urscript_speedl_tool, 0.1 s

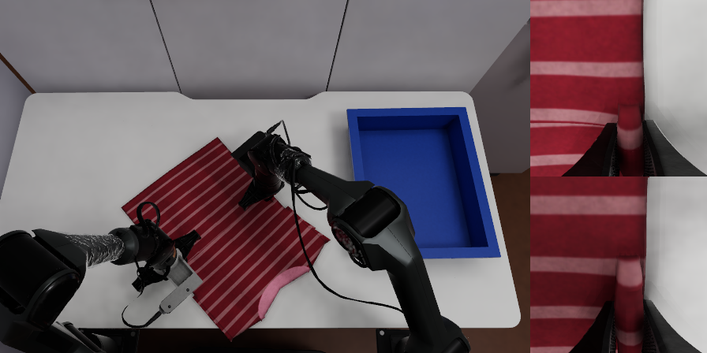R 6 935 339, 0 100 0, 72 0 69, 12. L -202 935 164, -1 100 -1, -73 -1 -69, 12. Camera 951, 0 93 38, 100 0 0

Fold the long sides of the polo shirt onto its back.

speedl(in_tool([0.008, -0.014, -0.091, 0.04, 0.03, -0.01]), a=5) # right
rq_move(255) # right
speedl(in_tool([0.004, 0.001, 0.000, 0.00, 0.00, 0.00]), a=5) # left
rq_move(255) # left
